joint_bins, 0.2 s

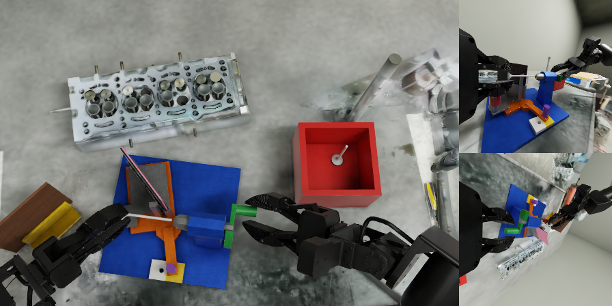R joints 10 -62 21 -149 -7 28 22, 326 -41 132, 43 75 -49, 86 -19 47, 34. L joints -106 98 -147 -121 -32 -19 24, 344 197 131, 59 -78 -19, -25 5 -97, 22. Camera 156 16 993, 32 -3 -95, -9 -100 0

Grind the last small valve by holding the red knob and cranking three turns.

126 128 129 128 127 129 128 82 129 127 126 124 128 133 127 0
